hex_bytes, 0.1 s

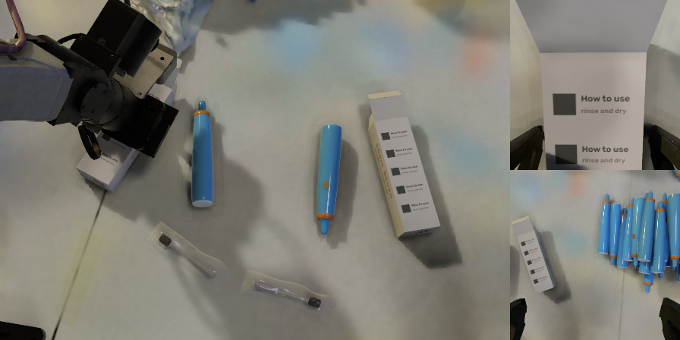R 401 412 206, 6 88 47, 99 1 -15, 90. L -114 708 336, 15 95 29, 88 0 -47, 74. Camera 724, 6 93 35, 100 -7 0

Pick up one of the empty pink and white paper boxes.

8008008008008008000008008008008008008002DF
